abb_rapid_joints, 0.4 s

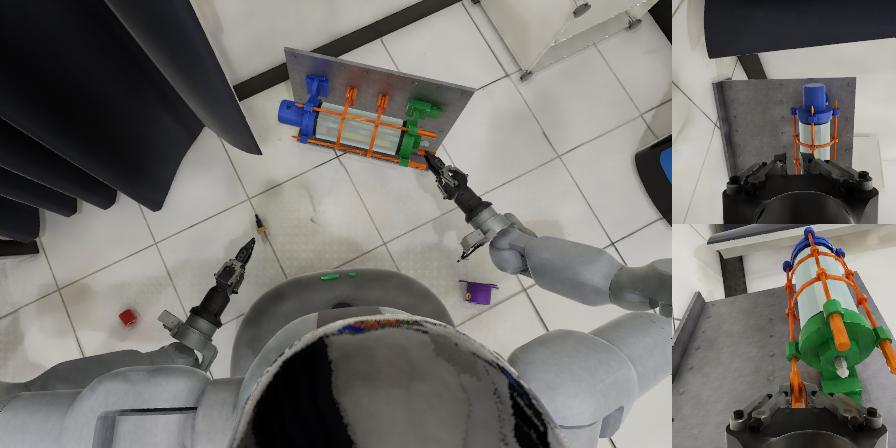R joints -28 29 -66 84 -20 -1 52, 465 -220 266, 83 54 -12, 18 -7 98, 12. L joints 70 -13 45 -113 -143 -27 54, 266 195 321, 84 -49 -22, 21 -9 97, 14. Camera 123 19 1268, 18 -1 -98, -6 -100 0
T_ROB_R: MoveAbsJ [-28.0,28.7,-65.9,84.3,-20.2,-1.3,51.6], vmax, fine, tool0;
T_ROB_R: g_MoveTo 11.9;
T_ROB_L: MoveAbsJ [70.1,-13.1,44.8,-113.4,-143.2,-27.3,54.0], vmax, fine, tool0;
T_ROB_L: g_MoveTo 14.2;

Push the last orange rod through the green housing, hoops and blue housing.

T_ROB_R: MoveAbsJ [-27.9,29.3,-65.8,84.6,-20.2,-2.1,51.1], vmax, fine, tool0;
T_ROB_R: g_MoveTo 0.0;
T_ROB_L: g_MoveTo 14.6;
